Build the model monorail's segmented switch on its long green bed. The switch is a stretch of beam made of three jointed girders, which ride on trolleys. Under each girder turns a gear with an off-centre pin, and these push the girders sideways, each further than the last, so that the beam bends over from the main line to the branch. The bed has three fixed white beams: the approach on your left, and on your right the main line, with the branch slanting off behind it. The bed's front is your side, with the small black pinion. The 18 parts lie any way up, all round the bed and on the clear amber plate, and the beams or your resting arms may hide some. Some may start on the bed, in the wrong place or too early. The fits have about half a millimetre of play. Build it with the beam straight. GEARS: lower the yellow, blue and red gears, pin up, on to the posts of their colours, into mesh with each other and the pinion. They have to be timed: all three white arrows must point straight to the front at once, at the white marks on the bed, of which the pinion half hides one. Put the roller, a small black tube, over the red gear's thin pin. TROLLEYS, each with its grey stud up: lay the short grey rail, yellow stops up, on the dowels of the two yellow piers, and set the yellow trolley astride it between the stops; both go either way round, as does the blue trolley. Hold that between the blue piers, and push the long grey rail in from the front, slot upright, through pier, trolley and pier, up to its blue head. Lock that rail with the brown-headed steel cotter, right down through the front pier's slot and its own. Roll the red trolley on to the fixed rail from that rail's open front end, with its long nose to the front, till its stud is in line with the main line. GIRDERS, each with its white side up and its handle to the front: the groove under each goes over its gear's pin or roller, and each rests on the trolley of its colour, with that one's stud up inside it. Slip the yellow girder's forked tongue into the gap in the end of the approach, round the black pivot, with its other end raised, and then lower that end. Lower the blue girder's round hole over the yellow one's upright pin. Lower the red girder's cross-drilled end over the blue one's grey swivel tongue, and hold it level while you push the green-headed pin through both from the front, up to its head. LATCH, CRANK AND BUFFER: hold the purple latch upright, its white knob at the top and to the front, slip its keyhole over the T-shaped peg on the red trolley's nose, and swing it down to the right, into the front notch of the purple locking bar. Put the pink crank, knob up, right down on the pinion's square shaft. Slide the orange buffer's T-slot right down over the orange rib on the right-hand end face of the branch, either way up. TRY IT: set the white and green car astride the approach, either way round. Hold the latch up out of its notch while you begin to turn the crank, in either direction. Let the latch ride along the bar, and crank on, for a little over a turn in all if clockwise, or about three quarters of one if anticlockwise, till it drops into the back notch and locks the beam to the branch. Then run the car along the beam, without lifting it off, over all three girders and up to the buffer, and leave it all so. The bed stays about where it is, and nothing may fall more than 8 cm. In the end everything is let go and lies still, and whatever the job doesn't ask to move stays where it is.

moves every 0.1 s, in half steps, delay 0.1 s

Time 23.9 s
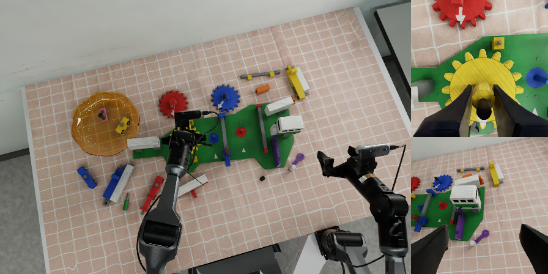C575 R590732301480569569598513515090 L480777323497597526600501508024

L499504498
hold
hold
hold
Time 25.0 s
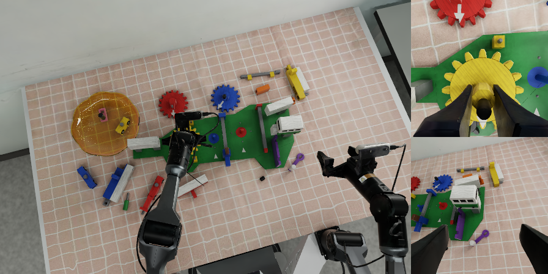C575 R590732301480569569598513515090 L480778323497597526600501507024

L496512501
L496508501
L494508500
L494508500
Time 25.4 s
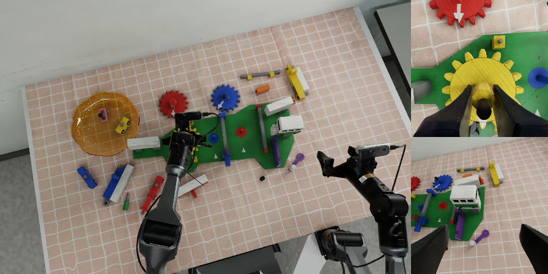C575 R590732301480569569598513515090 L481779323497597526600501507024

L496506499
L496506499
L496504499
hold
hold
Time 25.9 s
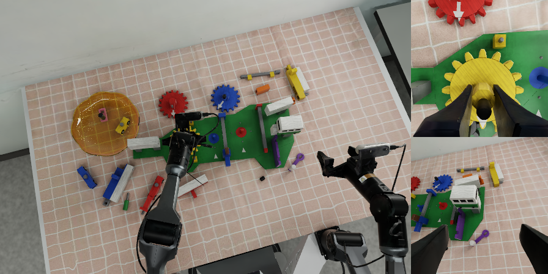C575 R590732301480569569598513515090 L480780323497597526600501507024

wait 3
L502504501
L504510501
L504516499
L504520499
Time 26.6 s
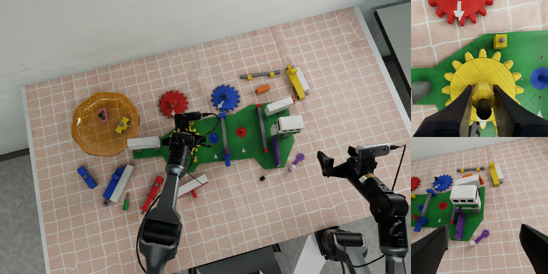C575 R590732301480569569598513515090 L480780323497597526600501508024

L502522501
L502518501
L502516501
L502516501
